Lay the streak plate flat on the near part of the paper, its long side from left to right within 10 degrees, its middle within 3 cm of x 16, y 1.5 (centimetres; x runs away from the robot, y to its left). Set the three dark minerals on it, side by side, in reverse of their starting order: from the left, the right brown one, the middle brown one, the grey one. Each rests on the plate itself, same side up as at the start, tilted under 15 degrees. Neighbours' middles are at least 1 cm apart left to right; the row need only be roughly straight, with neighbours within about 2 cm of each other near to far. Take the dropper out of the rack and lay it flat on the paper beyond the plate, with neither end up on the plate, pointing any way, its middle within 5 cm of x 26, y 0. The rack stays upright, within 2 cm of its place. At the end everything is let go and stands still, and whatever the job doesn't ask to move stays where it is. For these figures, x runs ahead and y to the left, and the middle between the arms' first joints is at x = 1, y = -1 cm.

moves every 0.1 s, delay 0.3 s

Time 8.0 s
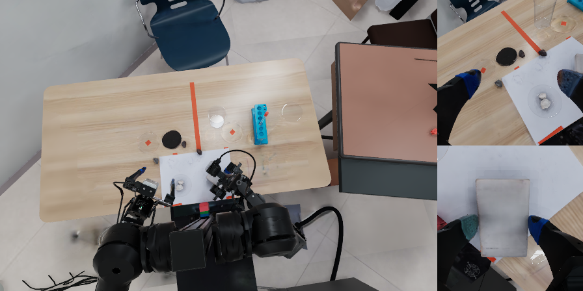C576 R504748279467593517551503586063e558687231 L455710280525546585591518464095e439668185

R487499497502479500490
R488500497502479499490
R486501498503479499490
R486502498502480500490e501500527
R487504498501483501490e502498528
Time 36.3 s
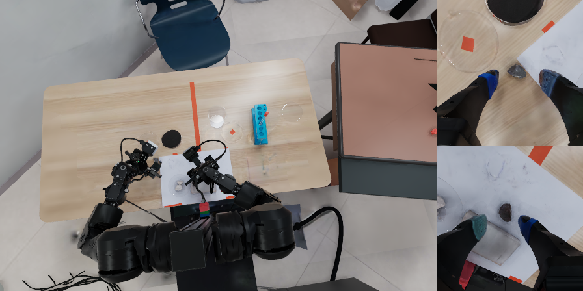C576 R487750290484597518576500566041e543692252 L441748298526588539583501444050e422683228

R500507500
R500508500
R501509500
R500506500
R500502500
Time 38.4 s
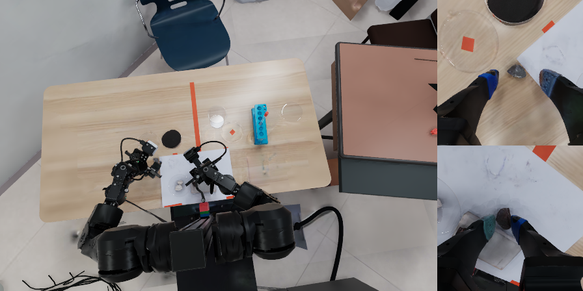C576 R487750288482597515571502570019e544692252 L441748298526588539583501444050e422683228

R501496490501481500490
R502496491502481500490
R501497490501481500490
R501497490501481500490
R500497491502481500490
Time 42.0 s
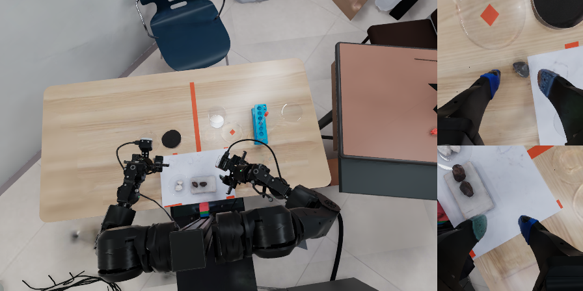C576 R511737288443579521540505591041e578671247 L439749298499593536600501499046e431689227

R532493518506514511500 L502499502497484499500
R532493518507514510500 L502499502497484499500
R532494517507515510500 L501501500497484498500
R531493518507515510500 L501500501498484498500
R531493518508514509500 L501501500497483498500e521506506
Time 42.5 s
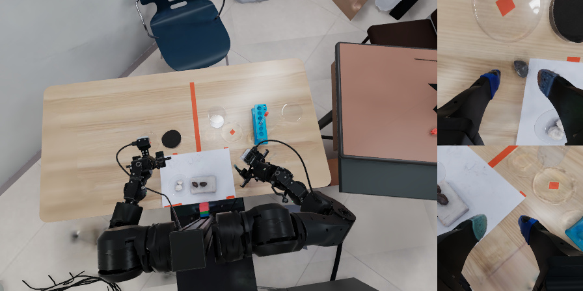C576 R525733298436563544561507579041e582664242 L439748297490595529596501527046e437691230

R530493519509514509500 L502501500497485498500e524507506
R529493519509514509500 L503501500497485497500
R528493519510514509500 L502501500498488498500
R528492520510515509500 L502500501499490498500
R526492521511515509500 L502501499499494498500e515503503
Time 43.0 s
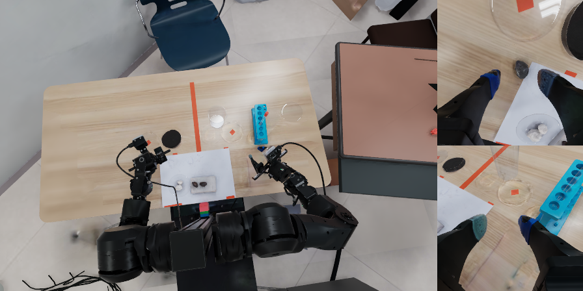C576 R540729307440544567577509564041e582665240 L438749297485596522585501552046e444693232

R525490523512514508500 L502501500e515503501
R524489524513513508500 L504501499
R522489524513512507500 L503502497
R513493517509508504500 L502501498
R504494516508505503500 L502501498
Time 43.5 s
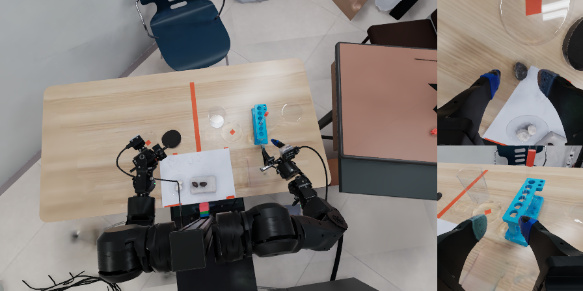C576 R553724318454518587589512544041e577673240 L438748298485597520580500560046e448694234

R499493517509503504500 L502501499e508501500
R498492518508503504500 L502501499e509501500
R500494515506502503500 L502501499
R498496511505501502500
R497497509504501501500
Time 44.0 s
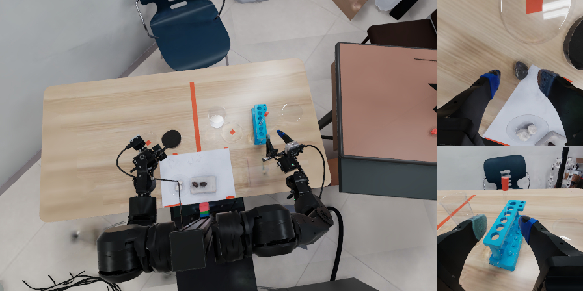C576 R555721326461503592592512538041e572679243 L439748298485597520580500560046e450694234

R496497508504500501500
R496496508504500501500
R496497508504500502500
R497497507503500502500
R498498505
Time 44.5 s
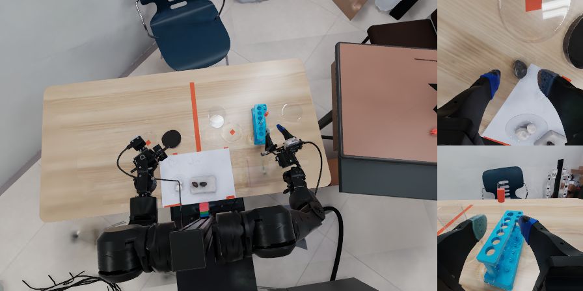C576 R554720329462497593592512538041e569681246 L438748297485597520580500560046e450694234

R499498502
R498499501
R498499501
R498499501
hold
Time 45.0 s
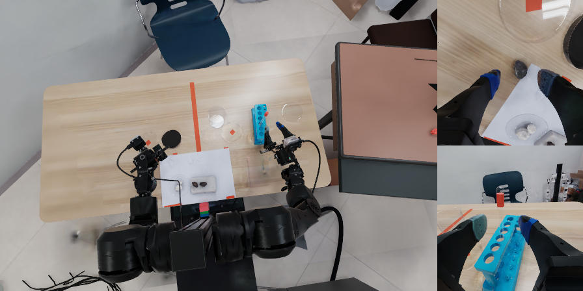C576 R554719331462494592592512538041e567682248 L439748297485597520580500560046e451694234

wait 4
L501505500
L502509499
L502510499
L501507500
L501506501
L501506501
L502507501
L501507502
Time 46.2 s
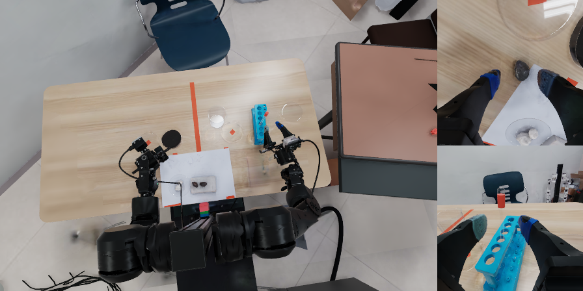C576 R554719331462494592592512538041e567682248 L439753296485597519580501560046e452695234

L501504502
L500501502
L500500502
L500500502
L500499502
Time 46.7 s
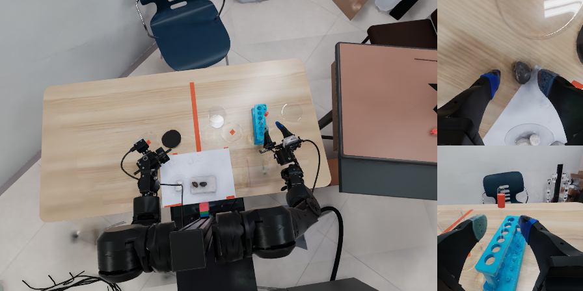C576 R554719331462494592592512538041e567682248 L440755296485597519580501560046e452695234

L500499502
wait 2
L501499503500500500460
L502499504500501500460
L502499503500501501467
L501500501500500501480
L501500500500500500480
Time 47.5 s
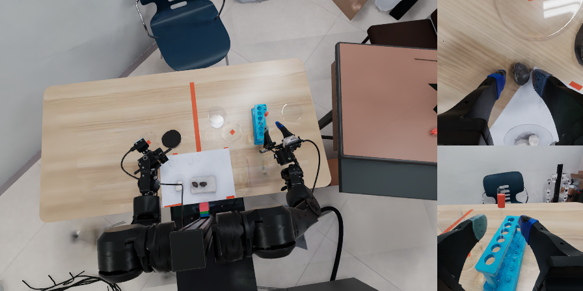C576 R553719331462494592592512538041e567682248 L440755297485597519580500560020e452695235

L500500500500500500480
hold
L500493500
L500486500
L505480500501505500490
L509480498501510501490
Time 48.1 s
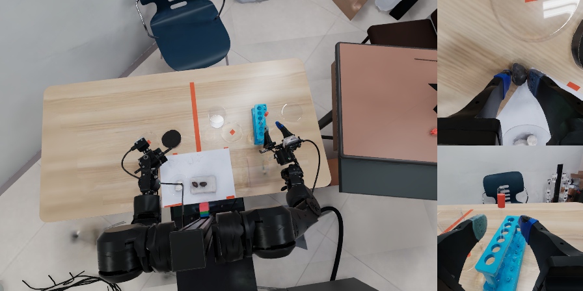C576 R553719331462494592592512538041e567682248 L440755297486597518580501560020e452694235

L515488496500516501490
L520494496500520501490
L521498493500521501490
L521498493500520501490
L521498492500520501490
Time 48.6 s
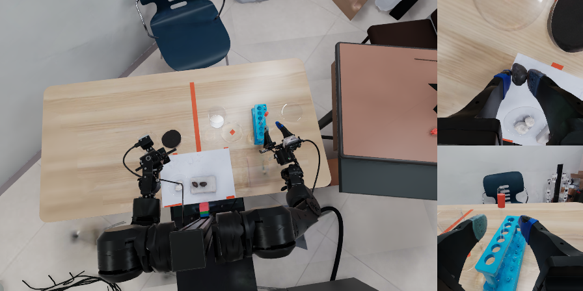C576 R553719331462494592592512538041e567682248 L448748297491597522592500540020e451695232

L522498493500521500490
L521499492500521500490e485498496
L521499491500521501490e484498498
L520498492501521502490
L521496494501521500490
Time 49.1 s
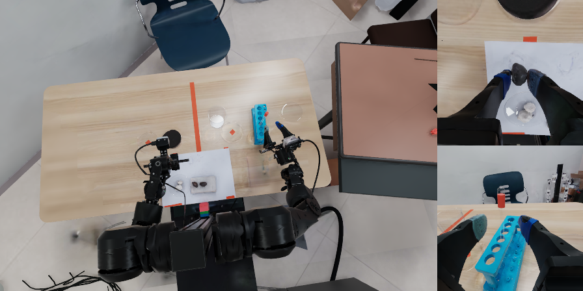C576 R553719331462494592592512538041e567682248 L460748293499597523600500505020e449694230

L521497493501521500490
L520498492500521501490
L521498491500521501490
L520497491501521500490
L520497491501521500490
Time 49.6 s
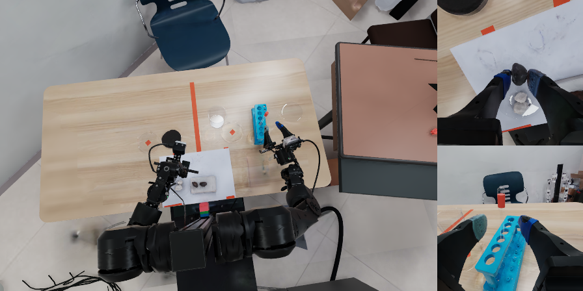C576 R553719331462494592592512538041e567682248 L470748290507597522596500473020e446694229

L520497491501521501490
L520497491501521500490e493498508
L520497491501521500490e493498509
L518497491501521501490
L520497490501521500490
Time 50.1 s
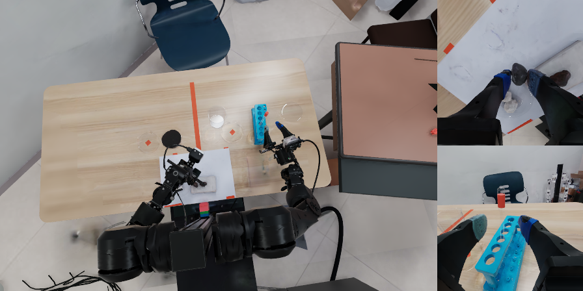C576 R553719331462494592592512538041e567682248 L482747285515597518578500437020e444694231

L520497489500521500490
L521497488500521500490
L522497488501521500490
L520498488500519500490
L511499493500512500490
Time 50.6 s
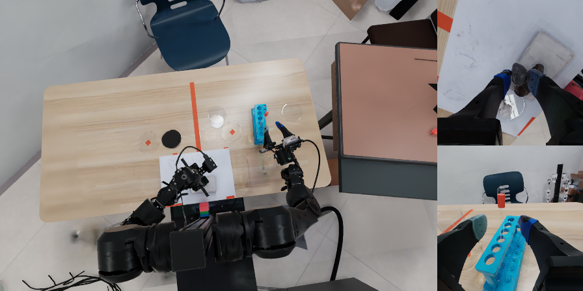C576 R553719331462494592592512538041e567682248 L490746280520597513553500415020e444693234

L507503496500509500490
L507507495500508500490
L508508495500508500490
L506505497501506500490e498498508
L502505500e497498508
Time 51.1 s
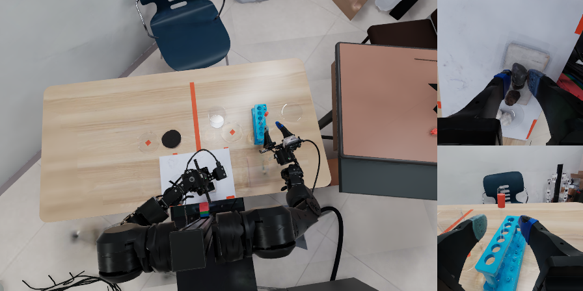C576 R553719331462494592592512538041e567682248 L497748276523597507532499405020e445693237

L500506501
L496509500
L497508500
L497507500
L498504500
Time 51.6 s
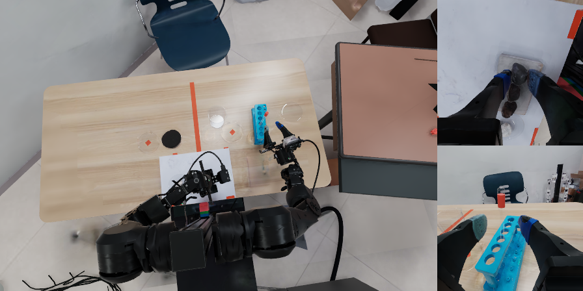C576 R553719331462494592592512538041e567682248 L500750275524597507528500404020e445693239

L498502501
hold
hold
hold
R499499503 L499494500500500501517
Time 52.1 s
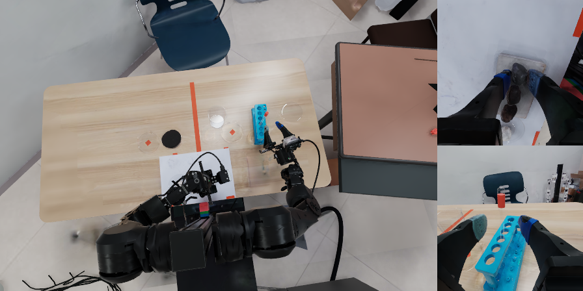C576 R553719331462494592592512538041e567682249 L499752275524597507528500404020e445693239

R498498506 L500488500500500501517
R495496511 L492479500501500497514
R493495514 L484473500502500493500
R494494513 L469480498504499491500
R496494511 L467486495504500488500
R496496510 L462490493503500488500
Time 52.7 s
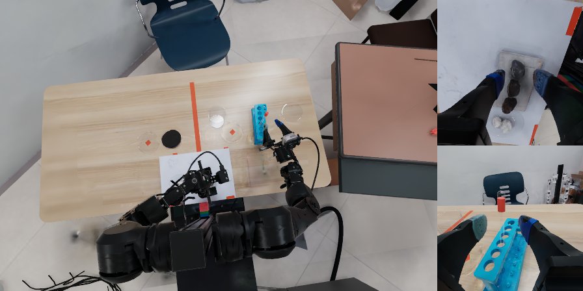C576 R552718334462494592591512539041e566683250 L496746276526596508528500404035e440691237

R497497507 L477493496502500493500
R499498505 L477494495501500493500
R500499504 L477491495502500489500
R499498504 L465494495503499492500e466469489
R500499503 L474494495502500493500e473472494
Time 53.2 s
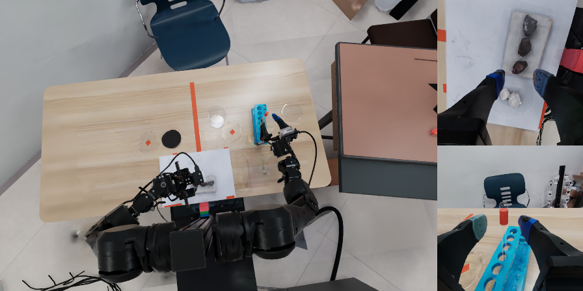C576 R549716338462493592591512539041e565683252 L482740274546588514528500404035e422682228

R500500502 L480495495501501495500
L484495498501500495500
L486497497501500496500
L487500497500500498500
L490500497500500498500
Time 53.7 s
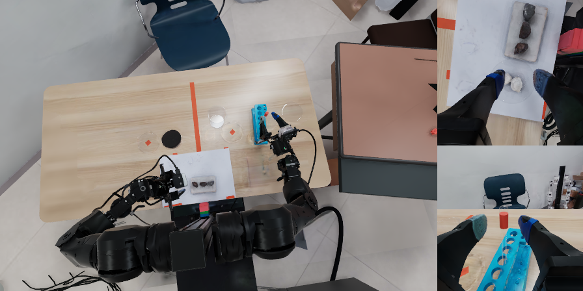C576 R549716339462493592591512539041e565683252 L471737273556581517528501404035e412673225

L491499497e492488503
L490499497500500498500e492487504
L490499498
L492499500501500499500
L496500499
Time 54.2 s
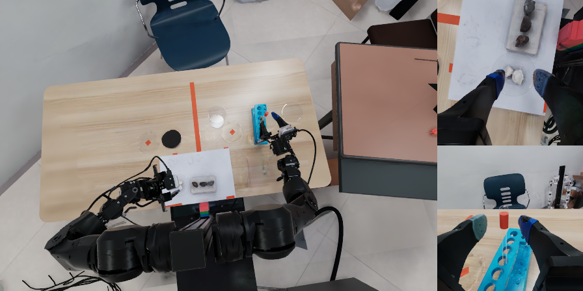C576 R549716339462493592591512539041e565683252 L468737271559579517528500404035e410668224

L498500499
L498501498
L498501498
L498500498
L499500498
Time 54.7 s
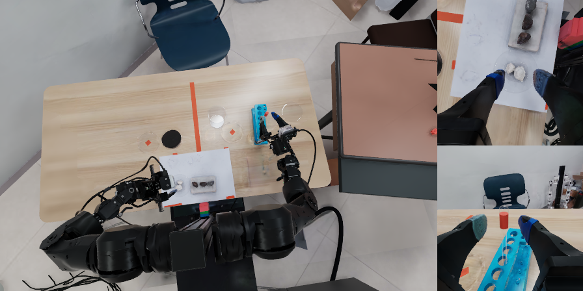C576 R549716339462493592591512539041e565683252 L466736272560578519528502404035e408666225

hold
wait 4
R499501503
R498501505
R499501504
R498502503
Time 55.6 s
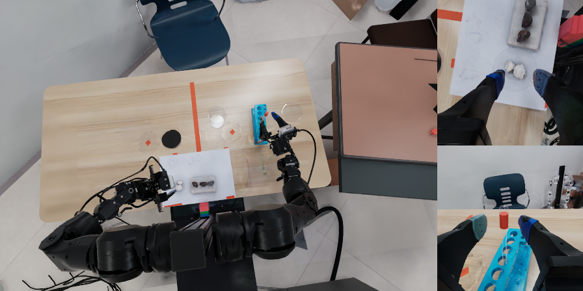C576 R549716340463493593592512538041e564683253 L465737272560578519528501404035e408666225

R497503504
R497502503
R498502500
R499502499
R498501499
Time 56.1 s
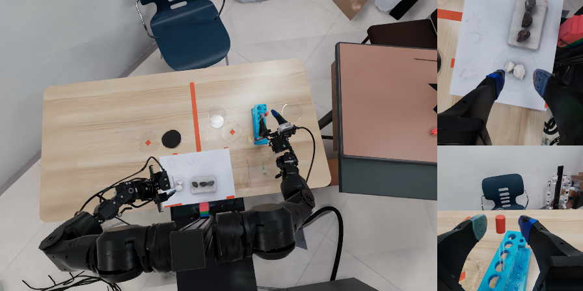C576 R549716342463493593592513538041e563683255 L465737272560578519528501404035e408666225

R498500499
hold
hold
hold
hold
hold
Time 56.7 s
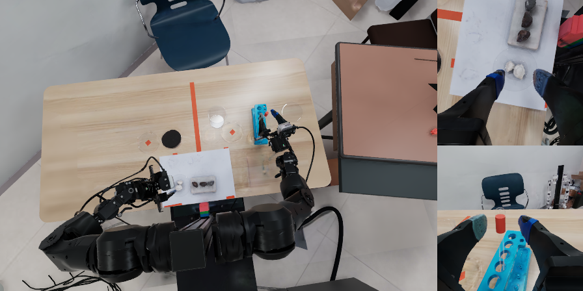C576 R548717342463494593592512538041e563684255 L465737272560578519528501404035e408666225

R499500499500500500460
R498500499500500499460
R499501499500500499472
R500501500500500500492
R501501500500500500492
R501501499500501500492
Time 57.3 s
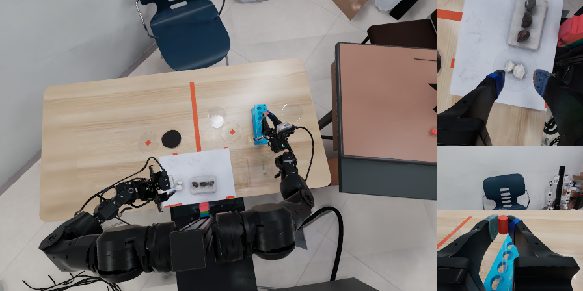C576 R547716342462493592591512539009e563684255 L465737272560578519528501404035e408666225

R501501500
hold
R501491501
R501481501
R502464502
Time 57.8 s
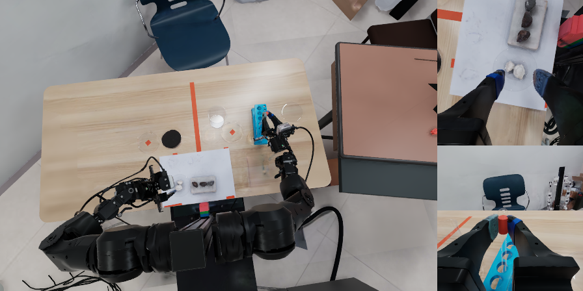C576 R547716342462493592592512538009e565682253 L465737272560578519528501404035e408666225

R503453503
R497450500499497499492
R491453497497495498492
R480475491493491496492
R471496486489488494492
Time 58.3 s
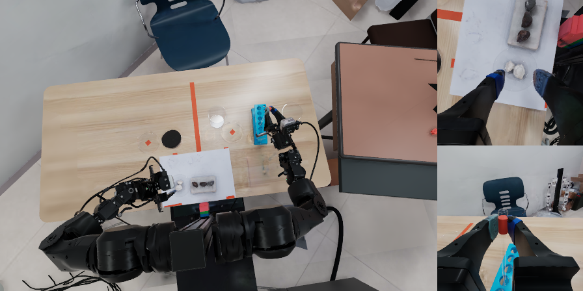C576 R548702343462496592592512538009e572677249 L465737272560578519528501404035e408666225

R469511483487487492492
R468515482487487492492
R469516483488487491492
R469515483488487491492
R469514484489487490492
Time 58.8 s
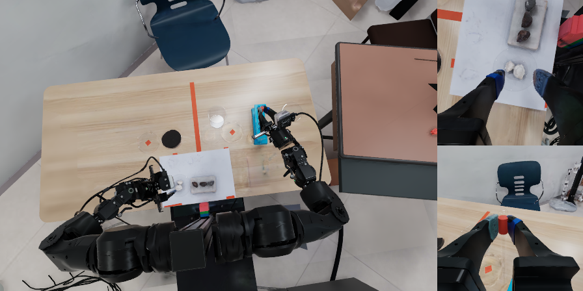C576 R535700335445520581583510554009e580669247 L465737272560578519528501404035e408666225

R469514484489487490492
R468515484490488490492
R468515484491488490492e492510508
R479508490495492494492
R480508490495492494492
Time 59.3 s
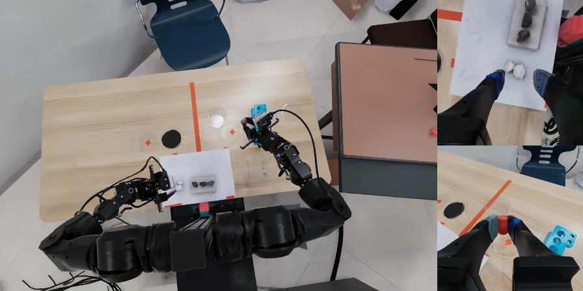C576 R520710327436547562572507569009e579669250 L465737272560578519528501404035e408666225

R476514487492490490492
R479509490495492494492
R478508491496492494492
R477515488494491489492
R479510490495493493492
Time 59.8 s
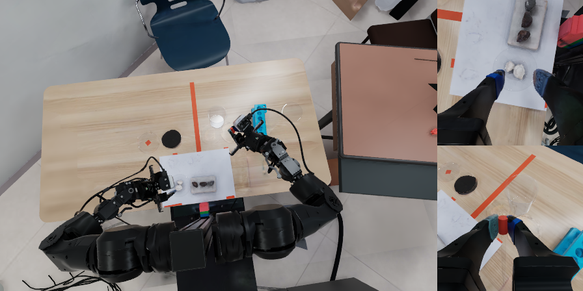C576 R510716321436561546562506578009e575672254 L465737272560578519528501404035e408666225

R479510490495492493492
R477516488494491489492
R478511490496493493492
R480512490496493492492
R480517489495491488492
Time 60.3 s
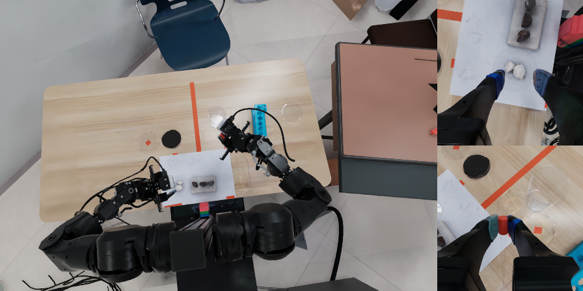C576 R499723315441575531551505586009e569677259 L465737272560578519528501404035e408666225

R479512490496492493492
R480513491497492492492
R481519490496492487492
R478513489496493492492
R479514490497493492492
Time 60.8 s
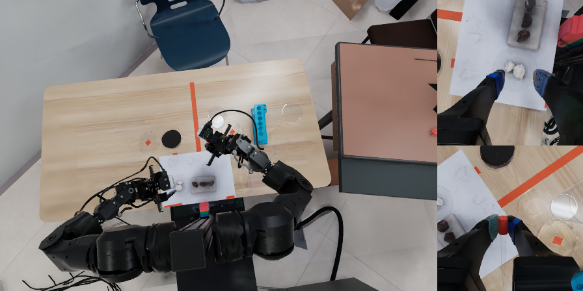C576 R491731310453586518540503592009e558681266 L465737272560578519528501404035e408666225

R481520490497492487492
R480515489497492491492
R480515490498493491492e470506504
R485521492499493488492e467505504
R479518487497493491492
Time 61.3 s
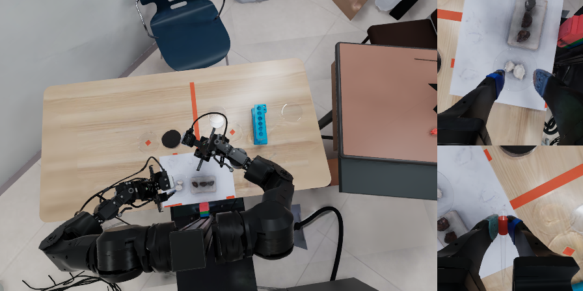C576 R481739304466594508528502596009e545684270 L465737272560578519528501404035e408666225

R486517492498495493492
R493517497500497494492
R496516498500497495492
R494512497500497497492
R495509499
